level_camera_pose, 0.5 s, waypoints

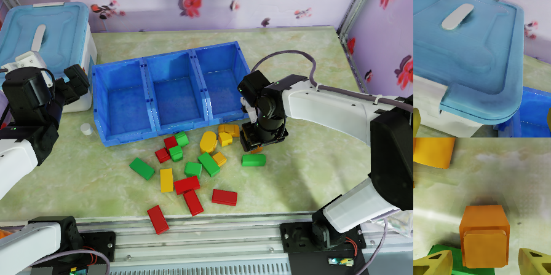R 144 662 358, -2 100 10, 95 -1 32, 45. L -371 509 457, -26 33 91, 91 -22 35, 93. Camera 707, 0 87 50, 100 0 0
R536665340498600510595499532045 L407627364474533591591478535093

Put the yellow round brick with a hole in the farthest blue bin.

R533651339493598521594500533046
